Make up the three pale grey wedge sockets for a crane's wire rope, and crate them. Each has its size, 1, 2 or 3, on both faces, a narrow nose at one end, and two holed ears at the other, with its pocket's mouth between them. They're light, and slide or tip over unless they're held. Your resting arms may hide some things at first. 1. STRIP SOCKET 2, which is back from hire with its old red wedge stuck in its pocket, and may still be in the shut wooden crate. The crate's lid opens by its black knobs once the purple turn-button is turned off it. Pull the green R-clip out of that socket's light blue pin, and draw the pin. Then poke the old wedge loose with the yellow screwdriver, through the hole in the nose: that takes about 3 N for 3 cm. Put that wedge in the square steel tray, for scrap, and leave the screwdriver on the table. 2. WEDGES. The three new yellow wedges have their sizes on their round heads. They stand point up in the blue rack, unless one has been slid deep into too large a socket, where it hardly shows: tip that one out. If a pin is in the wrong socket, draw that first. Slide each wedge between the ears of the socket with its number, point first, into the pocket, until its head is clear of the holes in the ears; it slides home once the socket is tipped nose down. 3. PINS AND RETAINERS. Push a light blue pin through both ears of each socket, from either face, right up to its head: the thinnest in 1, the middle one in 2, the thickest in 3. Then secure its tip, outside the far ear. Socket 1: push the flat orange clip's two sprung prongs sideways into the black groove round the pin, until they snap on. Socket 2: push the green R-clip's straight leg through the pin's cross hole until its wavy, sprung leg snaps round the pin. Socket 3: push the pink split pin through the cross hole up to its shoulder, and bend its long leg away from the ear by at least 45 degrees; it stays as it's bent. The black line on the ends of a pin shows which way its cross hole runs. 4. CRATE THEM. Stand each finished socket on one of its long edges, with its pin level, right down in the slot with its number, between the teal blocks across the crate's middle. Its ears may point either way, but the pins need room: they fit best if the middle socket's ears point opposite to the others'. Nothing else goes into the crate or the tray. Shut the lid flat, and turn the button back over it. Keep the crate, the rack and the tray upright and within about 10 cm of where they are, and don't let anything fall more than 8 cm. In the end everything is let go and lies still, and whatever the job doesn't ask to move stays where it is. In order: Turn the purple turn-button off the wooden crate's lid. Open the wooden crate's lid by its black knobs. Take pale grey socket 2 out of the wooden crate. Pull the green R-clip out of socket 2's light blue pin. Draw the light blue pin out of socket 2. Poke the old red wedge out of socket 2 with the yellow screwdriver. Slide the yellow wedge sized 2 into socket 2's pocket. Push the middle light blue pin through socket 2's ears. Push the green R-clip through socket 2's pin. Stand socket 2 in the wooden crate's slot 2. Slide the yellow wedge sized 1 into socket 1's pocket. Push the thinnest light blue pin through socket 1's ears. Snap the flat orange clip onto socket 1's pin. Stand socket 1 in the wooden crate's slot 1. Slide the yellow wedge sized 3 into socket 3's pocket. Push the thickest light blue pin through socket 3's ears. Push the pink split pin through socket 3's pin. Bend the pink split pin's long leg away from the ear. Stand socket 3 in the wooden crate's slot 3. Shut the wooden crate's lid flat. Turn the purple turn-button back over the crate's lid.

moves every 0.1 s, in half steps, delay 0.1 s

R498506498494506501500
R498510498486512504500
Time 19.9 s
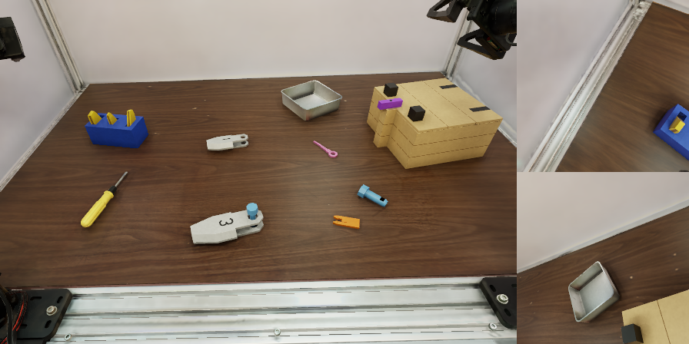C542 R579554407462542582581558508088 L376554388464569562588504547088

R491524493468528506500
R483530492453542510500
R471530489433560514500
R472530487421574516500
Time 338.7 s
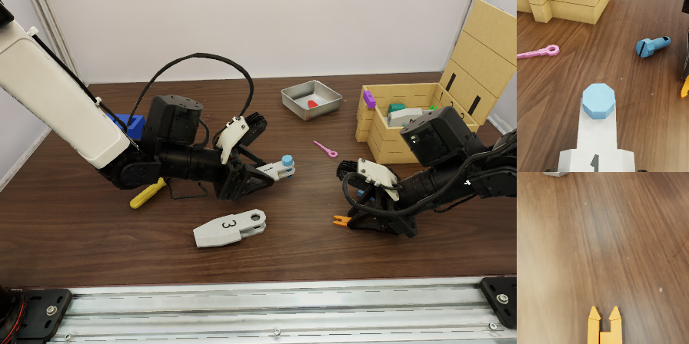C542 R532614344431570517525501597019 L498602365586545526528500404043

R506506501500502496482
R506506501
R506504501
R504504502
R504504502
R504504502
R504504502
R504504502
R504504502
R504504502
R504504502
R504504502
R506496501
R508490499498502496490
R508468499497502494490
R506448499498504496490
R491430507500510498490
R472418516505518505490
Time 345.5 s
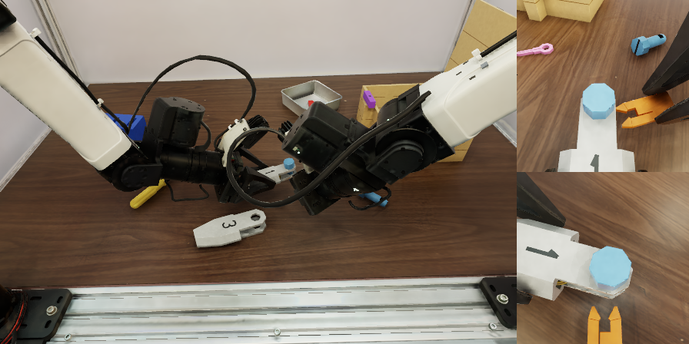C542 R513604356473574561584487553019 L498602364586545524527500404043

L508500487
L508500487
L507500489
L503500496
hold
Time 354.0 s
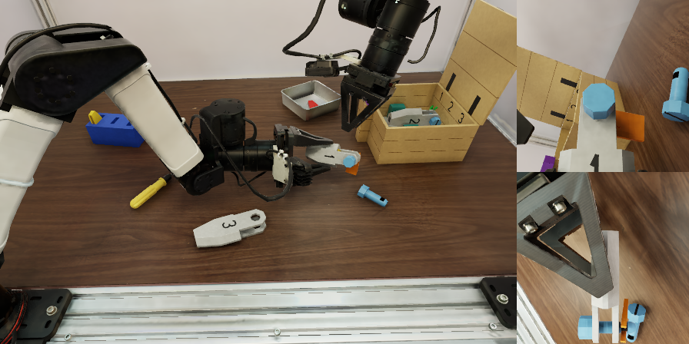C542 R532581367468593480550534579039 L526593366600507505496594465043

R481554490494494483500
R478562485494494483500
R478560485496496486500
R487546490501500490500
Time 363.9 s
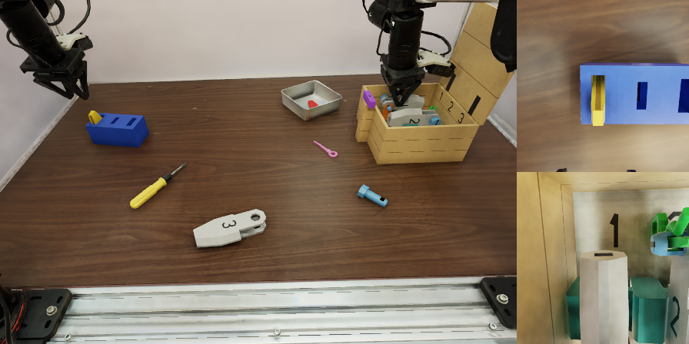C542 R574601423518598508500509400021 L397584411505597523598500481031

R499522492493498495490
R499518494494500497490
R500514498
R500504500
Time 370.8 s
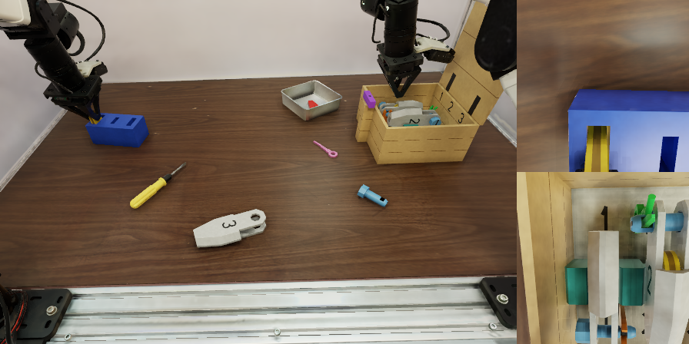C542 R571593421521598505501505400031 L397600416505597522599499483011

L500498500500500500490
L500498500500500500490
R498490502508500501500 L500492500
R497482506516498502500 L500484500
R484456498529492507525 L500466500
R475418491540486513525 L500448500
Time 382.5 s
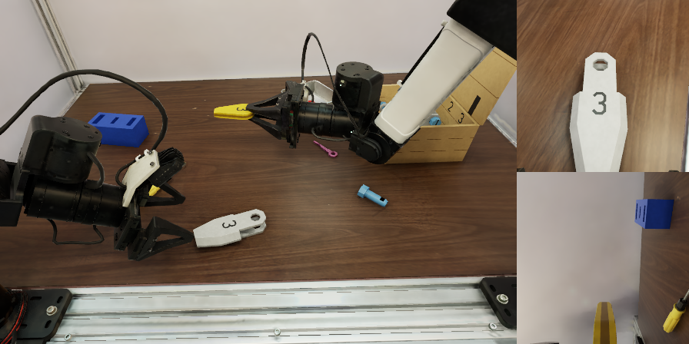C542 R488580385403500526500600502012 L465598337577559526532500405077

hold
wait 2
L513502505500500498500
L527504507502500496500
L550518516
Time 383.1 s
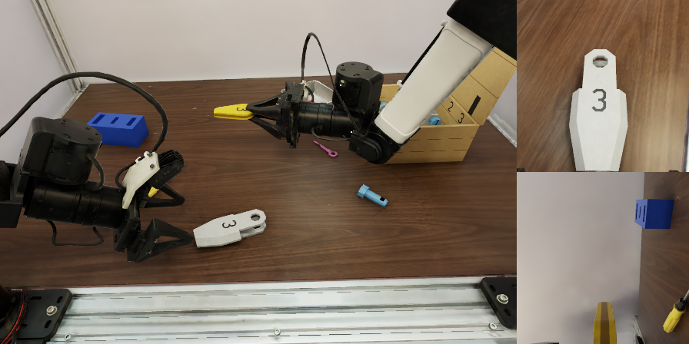C542 R488580385403500526500600502012 L465599337577559525531500405077

L572526526503500492500
L582530532503498490500
L591514539506498483500
L589484540511498474500
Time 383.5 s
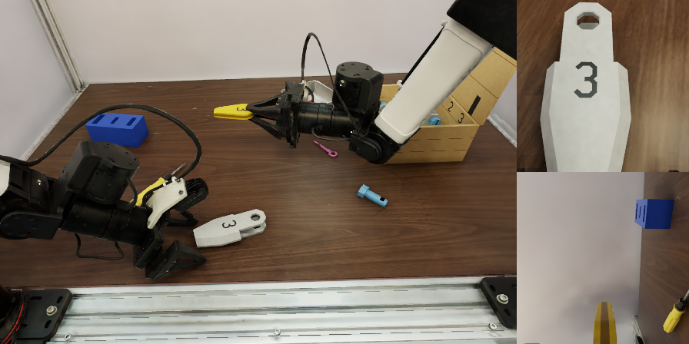C542 R488580385403500526500600502012 L470613336571568521529500404077

L573484534507496477500
L547486523504496481500
L532492516502496486500
L524492513501496490500
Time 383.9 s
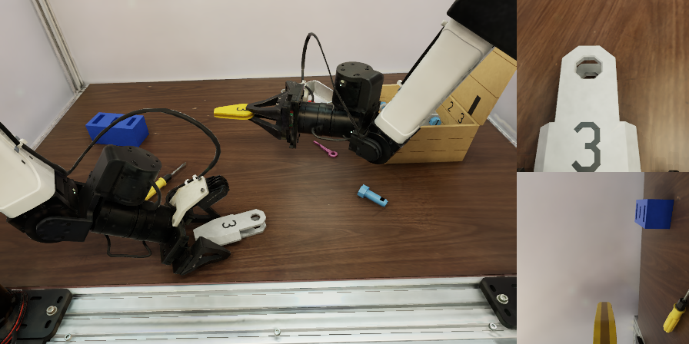C542 R488580385403500526500600502012 L478613340575561523529501404077

L517492510499496492500
L513494508
L513494508
L513494508
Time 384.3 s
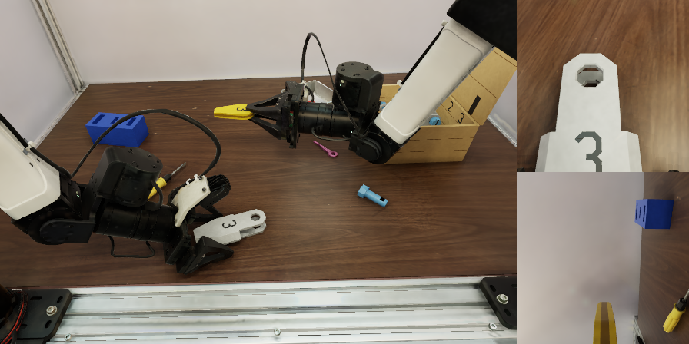C542 R488580385403500526500600502012 L479613340577560524529501404077

L513494508
L511492507
L511494507
L507494505
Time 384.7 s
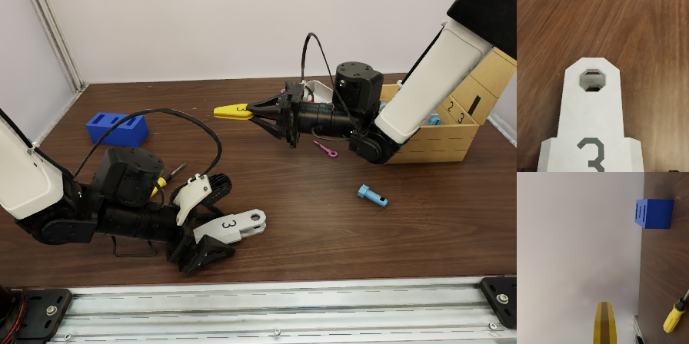C542 R488580385403500526500600502012 L479613341577559524530500405077

L506494503
L504494502
L502496502
hold
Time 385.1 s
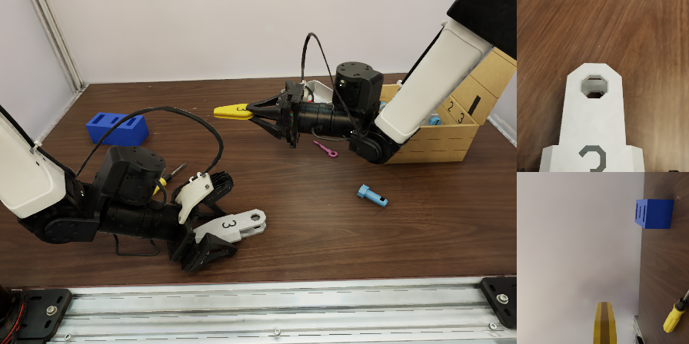C542 R488580385403500526500600502012 L480613341577559524530499405077

hold
L500498500502502500460
L500498500502502500460
L500498500502500500460
L500498498502502500460
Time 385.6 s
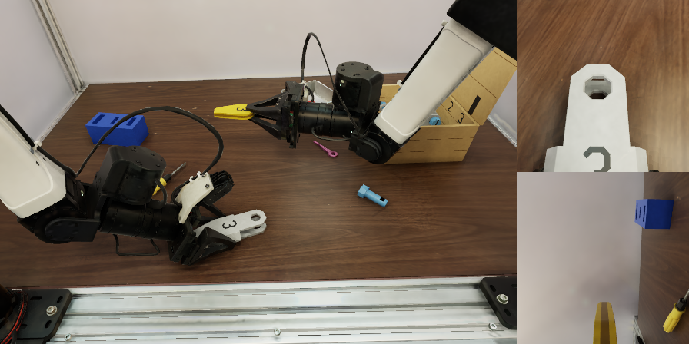C542 R488580385403500526500600502012 L480613341577559525531500405055

L500498500502502500460
L500498500500500500460
R507502505500500496490 L498492498
R513506510501500492490 L498486496500502502490
R537508524504502479490 L498464498
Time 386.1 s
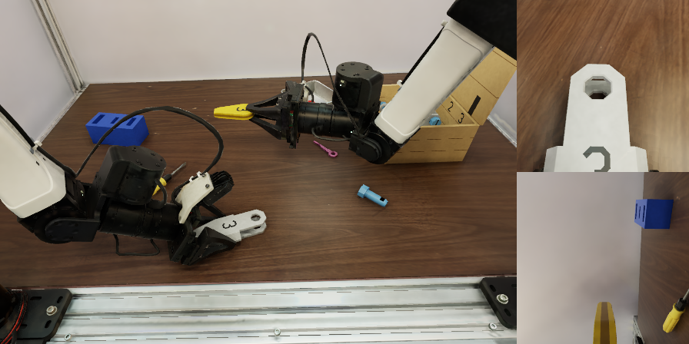C542 R488581385403501526501600502012 L480613341577559525531500405055

R559506539505506471490 L500440500
R592496547508506463490 L526408513501502492490
R616500546509506455490 L548388526502504484490
R636514526502502447490 L575390541499510476490
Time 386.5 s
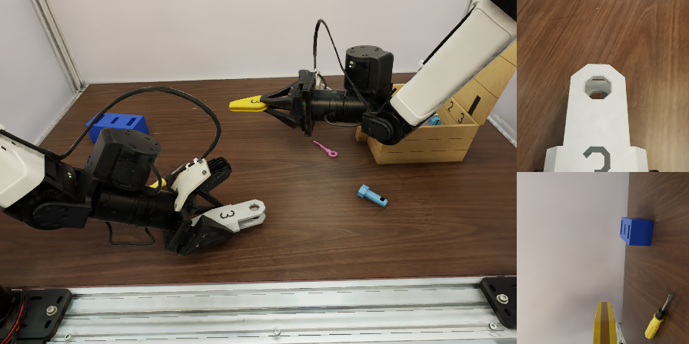C542 R496578393405510530512599505012 L481604342578558525531500405055

R646532507495500444490 L592398547496516468490
R648544478487494445490 L604414564497518462490
R646552456482492450490 L616426573499522456490
R635554435477488456490 L617438583504526449490
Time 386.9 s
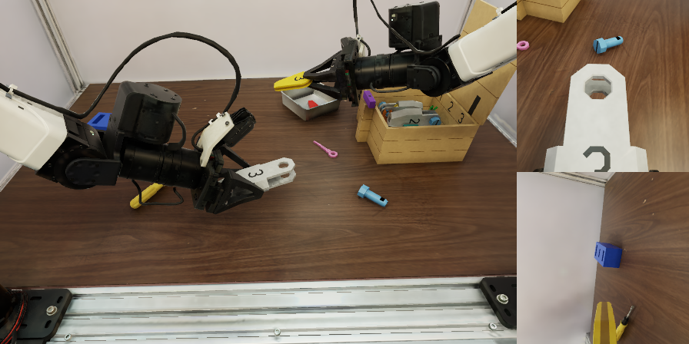C542 R519572400411527537533594510012 L495591350585548521526495404055

R624550423475488463490 L616436591511530440490
R604544413474486471490 L600446591517530438490
R591540406473486475490 L585456584521530439490
R579536402474486481490 L561474567522530445490
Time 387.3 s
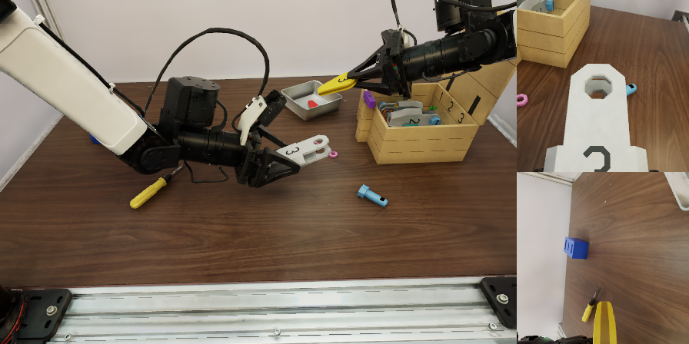C542 R538572395417542537548588508012 L511592365594533513516491402055

R573534401472486485490 L543486555522528451490
R551534409475488491490 L525488539521524459490
R533536420475488495490 L516490530518520466490
R500544436478490499490 L508476517515514472490
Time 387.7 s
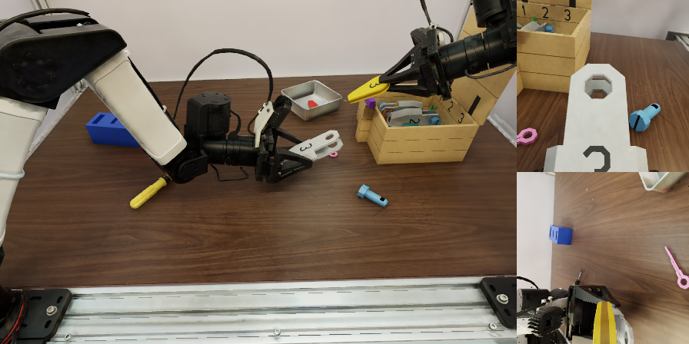C542 R549571387420549534554584506012 L517599375598517505506494400055

R478550450478490501490 L505464509513512476490
R469548461482492502490 L500460504512508482490
R466542470484494502490 L498462504510506485490
R478536481486498502490 L497470506507504487490
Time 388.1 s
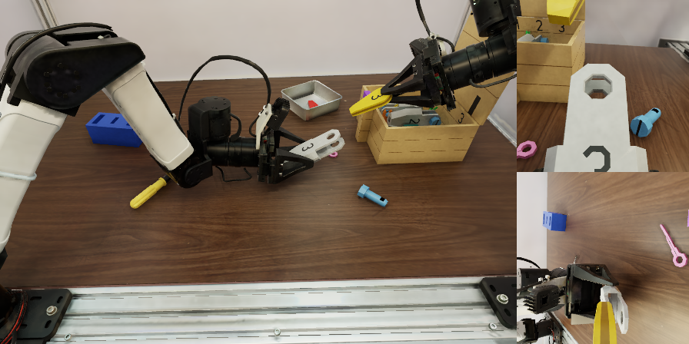C542 R548573382419551529555583505012 L518598375599511501501497400055

R488532487486502502490 L497474508507502489490
R495532489486502502490 L497478508505500491490
R494532487486502500490 L499488506
R494532487486500500490
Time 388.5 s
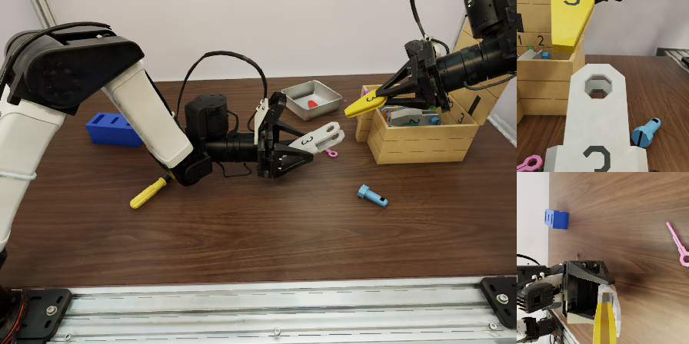C542 R546574381419551529554584506012 L518595376600506500500500400055

R494532485486500500490
R496528486486500500490 L500506500
R499522492490500499490 L500506500
R500512496494500501490
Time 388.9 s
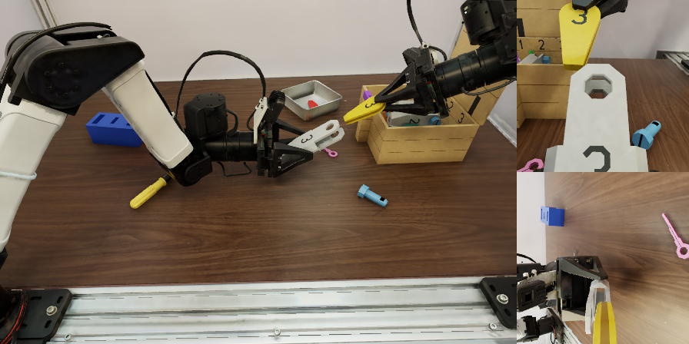C542 R545576380419552527555584502012 L518594376600505500500500400055

R500506498
hold
hold
hold
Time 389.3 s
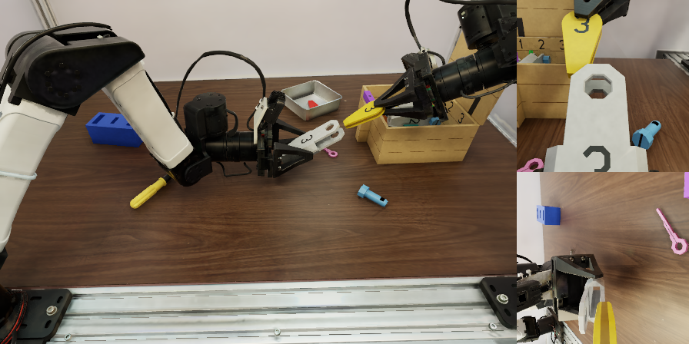C542 R545578380419553526555584500012 L518594376600505500500500400055

hold
R496496498
R494492497
R491492493502496502490
R487490490502494502490
R489490491502494502490
R491492491
R495492495
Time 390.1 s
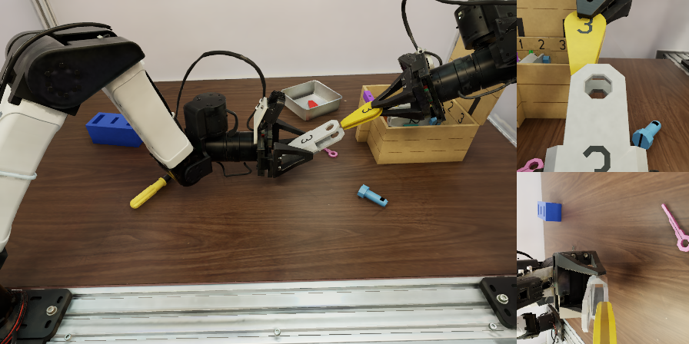C542 R544578379419553525555584501012 L518594376600505500500500400055

R496490497
R498492496
R498492496
R498492496
R498492498
R498492498
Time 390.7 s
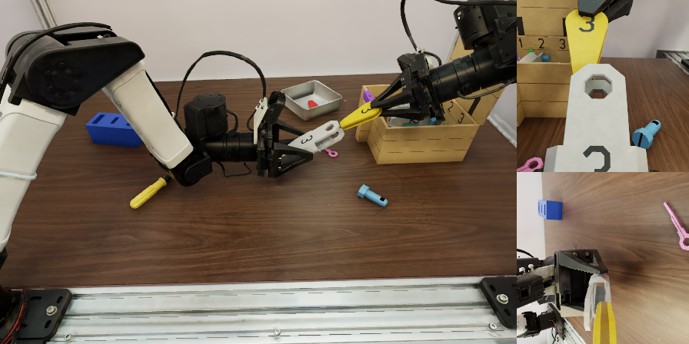C542 R544578378418552524554584501012 L518595376600505500500500400055

R500492498
R500494500
R500494500
R500494500
R500496500
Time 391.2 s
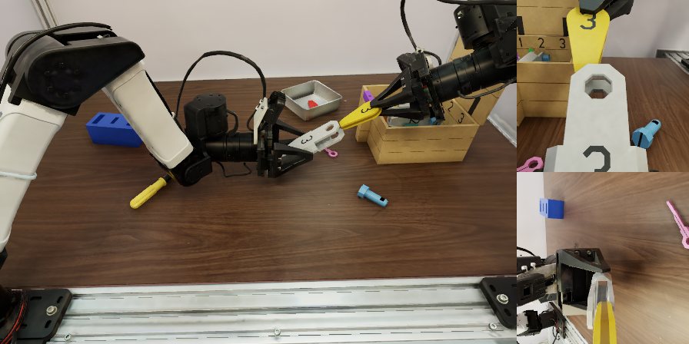C542 R543577378418552524554584502012 L518595376600506500500500400055

hold
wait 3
R498500498
R494502497500498498490
R489502493500496498490
